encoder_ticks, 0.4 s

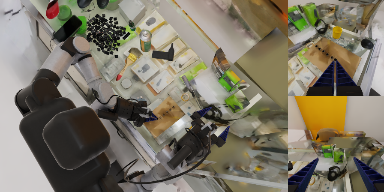R joints -25 -14 -10 -130 -16 71 -88, 538 -227 286, 96 13 -24, 13 -99 1, 103. L joints -56 45 -82 -130 -4 58 21, 340 -67 92, 59 -62 -52, -74 -67 -4, 7. Camera 213 -160 1379, 11 16 -98, 83 -56 0
1765,1890,1938,564,1865,2860,1045,103,1411,2561,1117,571,2000,2712,2283,7

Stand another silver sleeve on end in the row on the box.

1765,1890,1938,564,1865,2860,1045,103,1535,2548,1128,617,1798,2637,2230,0
